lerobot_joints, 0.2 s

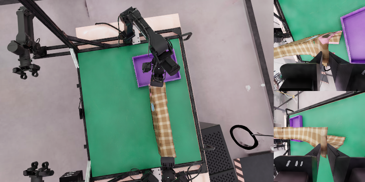R joints -53 50 70 -78 -16 46, 115 -312 278, 24 54 -81, 2 -83 -55, 12. L joints 27 98 105 -76 17 130, 121 100 279, -11 -46 -88, 26 84 -47, 12. Camera 5 -56 1214, 0 12 -99, 99 -15 -1
{"right_j1.pos": -52.5, "right_j2.pos": 49.5, "right_j3.pos": 70.3, "right_j4.pos": -77.8, "right_j5.pos": -16.2, "right_j6.pos": 45.6, "right_grip.pos": 15, "left_j1.pos": 26.7, "left_j2.pos": 97.8, "left_j3.pos": 104.7, "left_j4.pos": -75.5, "left_j5.pos": 16.6, "left_j6.pos": 130.0, "left_grip.pos": 15}

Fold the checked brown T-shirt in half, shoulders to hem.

{"right_j1.pos": -47.9, "right_j2.pos": 47.7, "right_j3.pos": 68.5, "right_j4.pos": -77.9, "right_j5.pos": -13.6, "right_j6.pos": 49.9, "right_grip.pos": 0, "left_j1.pos": 24.8, "left_j2.pos": 96.9, "left_j3.pos": 102.4, "left_j4.pos": -74.7, "left_j5.pos": 16.1, "left_j6.pos": 127.6, "left_grip.pos": 0}
